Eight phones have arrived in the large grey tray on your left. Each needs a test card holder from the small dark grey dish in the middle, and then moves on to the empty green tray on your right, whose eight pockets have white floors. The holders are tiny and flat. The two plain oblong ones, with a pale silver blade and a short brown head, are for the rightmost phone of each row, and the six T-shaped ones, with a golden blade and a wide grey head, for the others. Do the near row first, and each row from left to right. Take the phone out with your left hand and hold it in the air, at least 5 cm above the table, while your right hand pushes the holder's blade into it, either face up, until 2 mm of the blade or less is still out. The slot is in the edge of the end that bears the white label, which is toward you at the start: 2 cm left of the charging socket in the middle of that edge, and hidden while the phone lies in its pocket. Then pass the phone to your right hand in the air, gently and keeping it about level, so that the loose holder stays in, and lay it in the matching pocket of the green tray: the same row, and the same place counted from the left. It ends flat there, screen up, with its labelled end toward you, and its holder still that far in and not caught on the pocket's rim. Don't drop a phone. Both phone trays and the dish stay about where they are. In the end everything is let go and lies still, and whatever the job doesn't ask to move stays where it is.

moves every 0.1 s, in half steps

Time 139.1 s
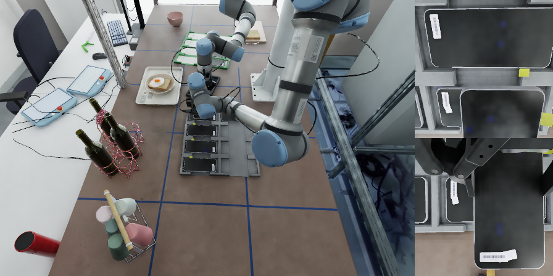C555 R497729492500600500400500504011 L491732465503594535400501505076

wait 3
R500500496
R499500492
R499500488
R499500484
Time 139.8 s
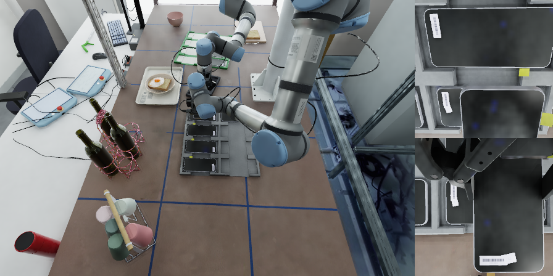C555 R497729492500600500400500504011 L491732465503594535400501505076

R499500486
R499500490
R499500494
hold
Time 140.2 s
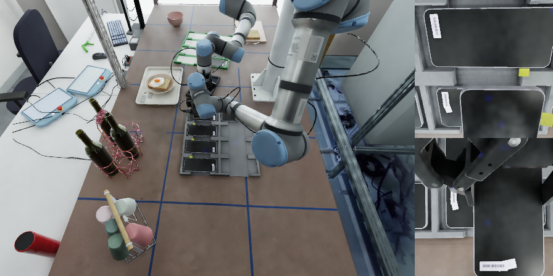C555 R497729490500600500400500504011 L491732465503594535400501505076

R500500500500500500540
R500500500500500500540
R500500500500500500540
R500500502500500500540
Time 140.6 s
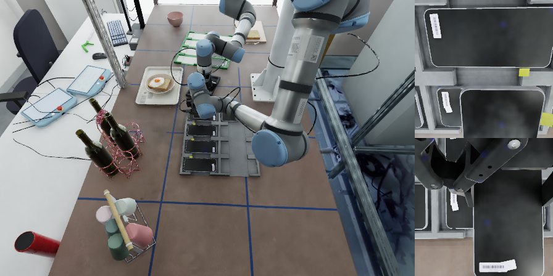C555 R497729490500600500400500504032 L491732465503594535400501505076

R501500510500500500540
R500502520498500500540
R496504520484500501537
R490508523472500501537
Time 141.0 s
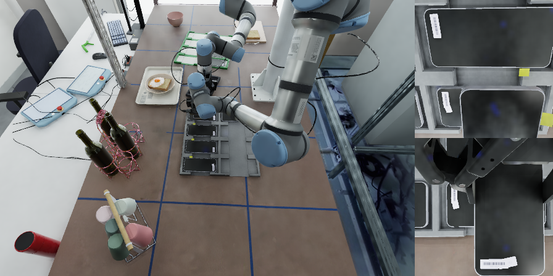C555 R497729491500600498400500503070 L491732465503594535400501505076

R482508518452500502526
R475510512438500502511
R475508510434500502500
R477506508436500502500
